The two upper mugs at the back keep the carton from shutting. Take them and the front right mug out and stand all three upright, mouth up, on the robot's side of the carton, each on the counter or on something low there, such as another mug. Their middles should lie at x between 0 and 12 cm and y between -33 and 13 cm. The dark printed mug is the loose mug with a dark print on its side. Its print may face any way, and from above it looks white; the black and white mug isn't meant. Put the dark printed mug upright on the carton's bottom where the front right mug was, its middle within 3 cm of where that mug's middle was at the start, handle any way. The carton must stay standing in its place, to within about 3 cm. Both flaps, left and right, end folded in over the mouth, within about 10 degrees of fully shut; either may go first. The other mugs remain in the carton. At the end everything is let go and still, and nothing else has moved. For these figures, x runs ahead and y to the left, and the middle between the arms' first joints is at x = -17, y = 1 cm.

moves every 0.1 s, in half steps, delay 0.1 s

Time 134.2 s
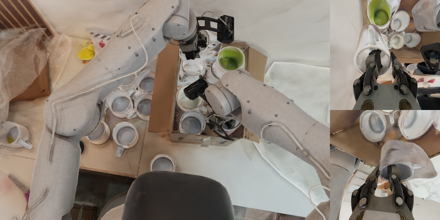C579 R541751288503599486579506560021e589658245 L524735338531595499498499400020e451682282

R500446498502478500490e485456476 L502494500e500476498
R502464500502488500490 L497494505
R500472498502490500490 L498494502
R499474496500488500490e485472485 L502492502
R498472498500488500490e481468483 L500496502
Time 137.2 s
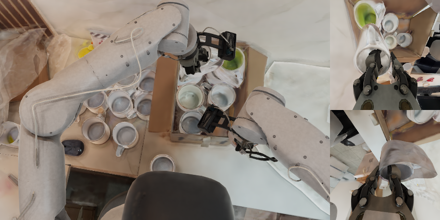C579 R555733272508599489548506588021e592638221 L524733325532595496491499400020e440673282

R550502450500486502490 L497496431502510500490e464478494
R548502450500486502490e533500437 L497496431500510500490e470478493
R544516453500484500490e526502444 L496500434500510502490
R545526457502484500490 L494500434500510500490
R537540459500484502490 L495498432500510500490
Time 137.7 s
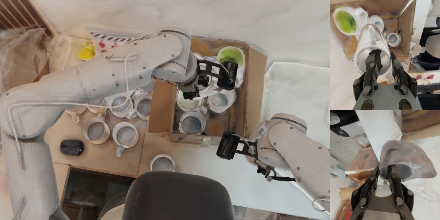C579 R568736259510599491534505594021e602640207 L524733307531595494482499402020e431669281

R532548464500484502490 L498498433502508500490
R526556467498484502490 L499496431502510500490
R523558469498486502490 L497496431500510500490
R519562470498486502490 L498496433500510500490
R515566471498486502490 L498496433500510498490
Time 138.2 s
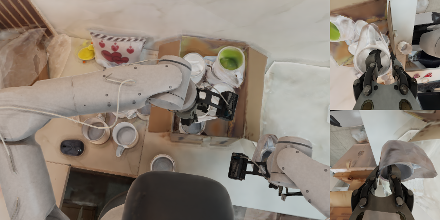C579 R576749252512599493520504598021e612649202 L522733289530595491474499403020e426667280

R513568473496486503490 L499496431500510498490e488508500
R515568473496486503490 L497498431502510500490e492508501
R515568473498486502490 L497500431500510500490
R513568471496486503490 L497502431500510500490
R511568472496486503490 L498504433500510500490
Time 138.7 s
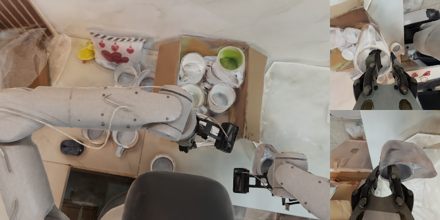C579 R581765247513599495506504600021e620660202 L522733272530595489466500406020e424667279

R511568473496488501490 L497506431500512498490
R506570479496492503490 L499514431500512498490
R505572483498496502490e517554515 L500518433502514500490
R504568489e511548524 L499530439502514500490e516526511
R496564491 L499538441500514500490e519534513
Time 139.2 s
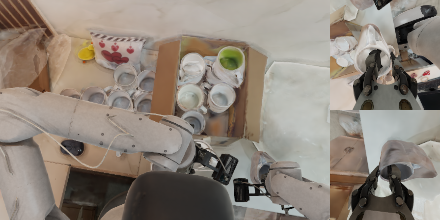C579 R584782243513599496497504600021e624671204 L521737255529595486457500410020e426667280

R497538494 L498548447498514500490
R501514494 L498556458498514500490
L497566472498512502490
L498568480498510500490
L498570488498510500490e510556510
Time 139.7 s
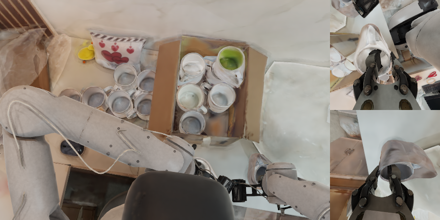C579 R584788242512599495497505600021e624675208 L521750245528595483447501415020e430675282

L497572493498510502490e510560508
L499572492498510502490
L499572494498510500490
L499572494498508500490
L497570494498508502490
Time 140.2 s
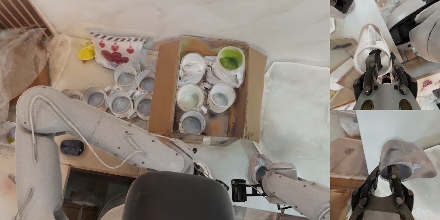C579 R584788242512599495497505600021e624675208 L521768245526595481439501421020e433686284

L499542494498506500490e504538499
L499536496e500538498
L502538498
L499540496500502502490
L499528496
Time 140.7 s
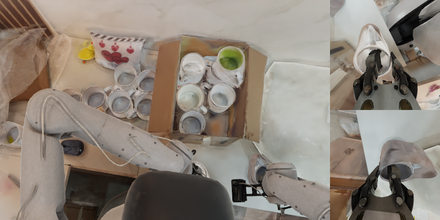C579 R584788242512599495497505600021e624675208 L520779245525595480437500423020e434694284

L501524496
L501522496
L501520494
L501516496e497522496
L502514498e495520497
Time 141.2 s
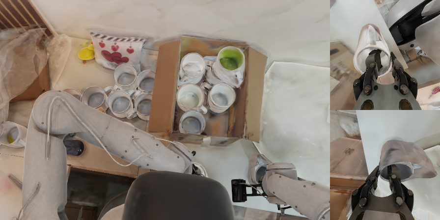C579 R584788242512599495497505600021e624675208 L520785244524595480436500423020e435697283

L501512496
L502512500
L502514498
L502508498
L501504496
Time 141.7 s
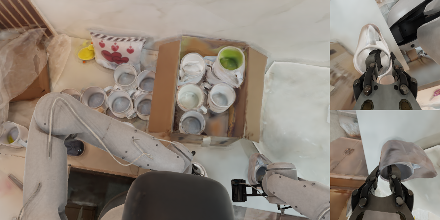C579 R584788242512599495497505600021e624675208 L520788245524595480436500423020e435700283

L501502496
L501502496
L501500496
L501500496
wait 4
R500500500500500500522 L500500500500500498523
R498500500500500500522 L500500500500500498523
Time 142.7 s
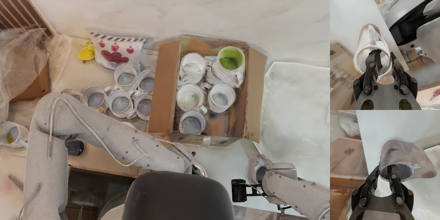C579 R584788242512599495497505600022e624675208 L520788244524595480436500423021e435700283

R498500500500500500518 L498500500498500500518
L498500500
R500480498 L500472502
R500460498 L500444502
R498444509500500500505 L501412506502500500491
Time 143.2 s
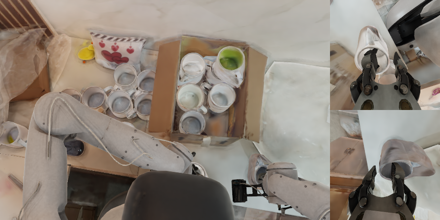C579 R584786242512599494497506600041e624674207 L520784243524595478436499423041e434699283

R495438515502502502505 L501396504502502500491
R493432526504504501500 L486420511502506498494e463474499
R491430528505506503500 L467450518499508496500e446492494
R496454523e495484487 L472478511
R494460532504506501500 L464492513498504498500
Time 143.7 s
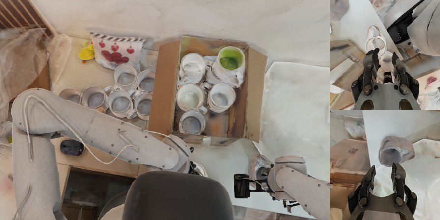C579 R582771246510599495501505600045e623667201 L516766245524594477433499426033e427691283

R483454542503510504500 L446498516498510498500
R492464536504506501500 L460500516
R494470532504506501500 L458502514500504500500
R488464535503508504500 L444502517498508500500
R488462543503508504500 L433506525498506500500e427512471
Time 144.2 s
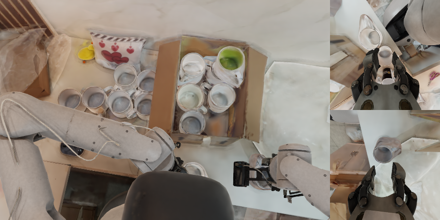C579 R579762253506600496508504600045e620662203 L506765248524594474428499430033e415691280

R487466541502508502500 L433506525498506500500e427514467
R487472539502508502500 L433506521498506498500
R485476541503508504500e488488523 L435504520498506498500
R483480542503510504500e487492527 L435506520496506499500
R484484544503510504500 L435506520496508499500
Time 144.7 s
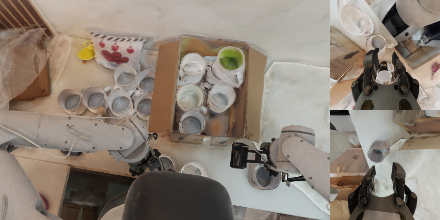C579 R575754263502600498516502599046e616656208 L488767254522593471423498436033e398691272

R484486544503508504500 L435506520498506500500
R484488544503508504500 L435506522498506500500
R484490544500508502500 L431506523498506500500e490376479
R482492544500508502500 L420506531500506502500e493388475
R482496546503508504500 L420506531500506502500
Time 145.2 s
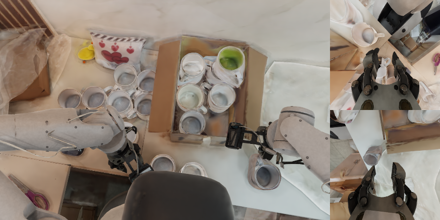C579 R571751275499600499524501597046e612654216 L473768258522591466418498443033e389678264

R482498544503508504500 L426506528500506502500
R480498544501510504500 L429506525498506502500e489462474
R480500544501508504500 L431504523498506502500e489470476
R482502546503508504500 L429506525498506500500
R480502544501508504500 L431506523498506498500
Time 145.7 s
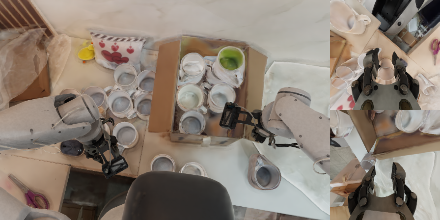C579 R566750286495600502531500595046e607653224 L455770264519591463414498450033e386667257

R480504544501508504500 L431506523498506500500e490484479
R480504546503508504500 L433504523498506500500e502470487
R480506544501508504500 L429504523498506502500
R480506544501508504500 L431506523498506502500
R480506544500508502500 L431506523498506500500
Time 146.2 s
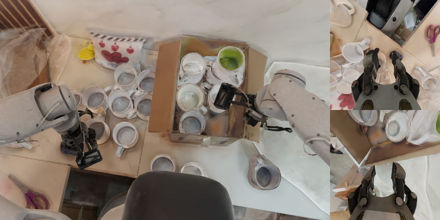C579 R562751298492600504539500592046e601654232 L438771269517590460410498456033e384664253

R478506545503508504500 L431506521498506500500e517472505
R478506545503508504500e484520532 L431506521498506500500e520472508
R480506544501508504500e484522532 L427504522496506503500
R480506544501508504500 L427504522496506503500
R480506544501508504500 L429506521498508502500
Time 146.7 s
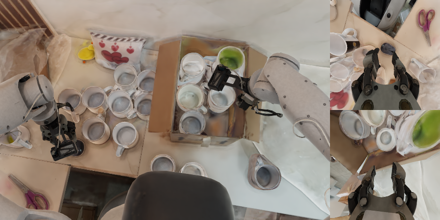C579 R557751310489599506546499589046e596658240 L421772275516589457407498463033e386660253

R479506542501508504500 L430508519498508500500
R479506542501506504500 L430506519496506501500
R478506545500506502500 L428506519496506503500
R478508545500508502500 L428508519498506500500
R477508543503508504500 L430508517496506501500
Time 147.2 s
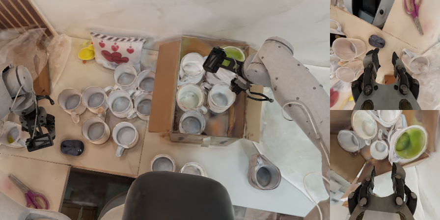C579 R553752321486599509552500585046e590662247 L404773281513588455404499471033e387661255

R479506541503508504500 L434508516496506501500
R484504525 L457504510
R488504521500502502500 L465502511498504502500
R488504523500504502500 L463502511e513504516
R488504521 L463504511498504500500
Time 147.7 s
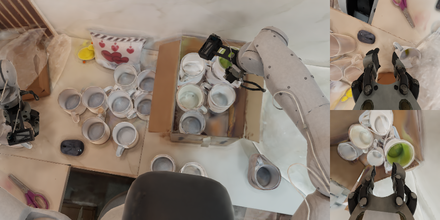C579 R550753330485598511556500583046e585666252 L392775284511587453403499476033e387665258

R489504516498502502500 L469504506
R490504514498502502500 L474504503
R492504512 L480500504500502502500
R492502510500502502500 L484500503e514498512
R491502508 L486502503500502500500e517498515
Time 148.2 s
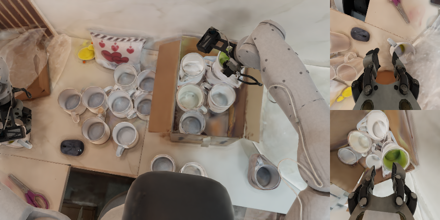C579 R548754334484598511558500581046e582669254 L386775286510587452402499478033e389666260

R491502508 L482502503
R492502510500502500500 L482502503
R492502510 L484500503498502500500
R493502503 L492500500
R496502499
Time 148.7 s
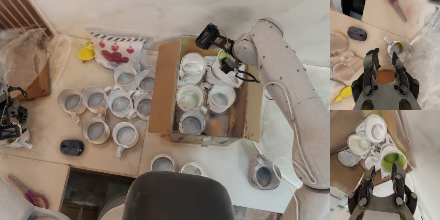C579 R547754336484598512560500580046e580670256 L382775287509587451402499480033e391666262

R496502499 Le509496506
R496502499 Le509496506
L496500499
hold
hold
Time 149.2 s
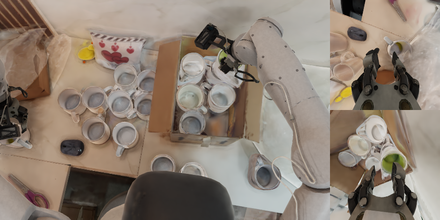C579 R547754336484598512560500580046e580671256 L382775287509587451402498480033e392666263

hold
R500504500 L496504501
R500510502 L496508499500498500500
R503512504 L496510499
R503508504 L498506498
R502508502 L498508500500498500500
R502512502 L496510499500496498500e510504508
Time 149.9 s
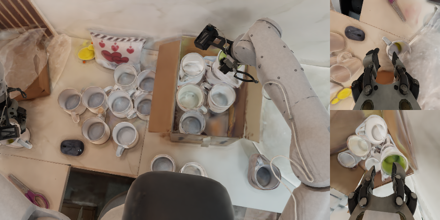C579 R546756337483598512560501580046e579672256 L381777286508587451402498479033e392667264

R502514502 L496512499e510504510
R502510502 L491506498
R502508502 L496506499
R502510502 L496510499502498500500
R502514500 L496512499
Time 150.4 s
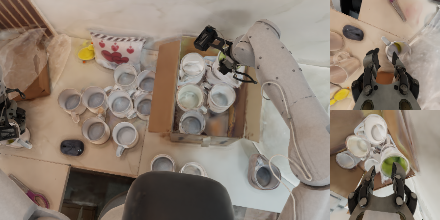C579 R546758337483598512559501580046e579673257 L379779286510587451403498477033e393669265

R502510502 L498506498
R502510500 L500508500e510504510
R502512502 L502512502e512506512
R504514501 L498512498
R502508500 L498506498
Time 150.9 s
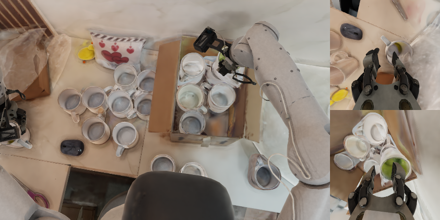C579 R546761337483598512559501580046e579674257 L379782286511587452403499476033e394670266

R502508502 L500508500
R502512502 L502510502
R502514500 L502512502
R502508500 L503508504
R502508502 L503508504
